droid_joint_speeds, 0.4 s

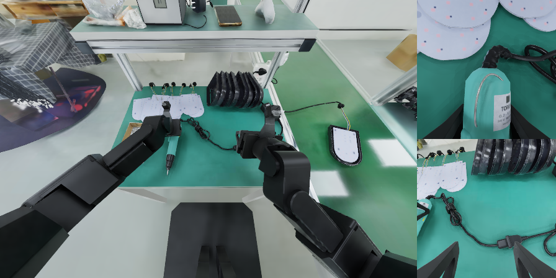R joints -1 17 44 -133 1 -46 70, 438 -94 181, 79 20 -58, 10 -97 -20, 57. L joints 22 -29 -44 95 46 40 -59, 561 179 22, 44 -14 -88, -2 -99 15, 43. Torso joints 20. Base. Camera 217 26 537, 50 0 -87, 0 -100 0

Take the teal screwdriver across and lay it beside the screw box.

[0.00, 0.00, 0.00, 0.00, 0.00, 0.00, 0.00, 0.42, 0.00, 0.00, 0.01, -0.01, 0.00, 0.00, 0.00, 0.36, 0.000, 0.000, 0.000, 0.000]
